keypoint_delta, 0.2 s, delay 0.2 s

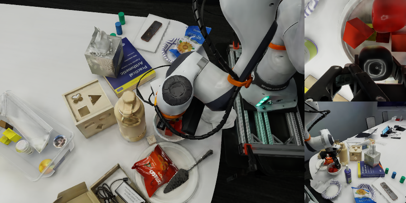R 52 776 343, -1 97 25, -40 23 -89, 51. Camera 848, 0 89 46, 100 0 0

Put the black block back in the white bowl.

R498513498481510464513491536
